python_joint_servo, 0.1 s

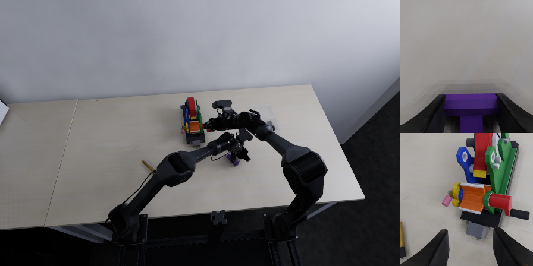R joints 27 100 -72 36 31 -17, 385 -32 202, 44 55 -71, 42 -82 -38, 40. L joints -54 146 -118 -1 40 0, 353 -180 17, 28 -37 -89, -80 -60 0, 47. Camera -173 20 1005, 54 0 -84, -2 -100 -1
right.servo_j([0.465, 1.749, -1.257, 0.631, 0.538, -0.292])
right.gripper.move(0.040)
left.servo_j([-0.943, 2.543, -2.054, -0.022, 0.696, 0.000])
left.gripper.move(0.047)

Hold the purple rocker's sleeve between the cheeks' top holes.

right.servo_j([0.469, 1.747, -1.252, 0.644, 0.534, -0.302])
left.gripper.move(0.002)
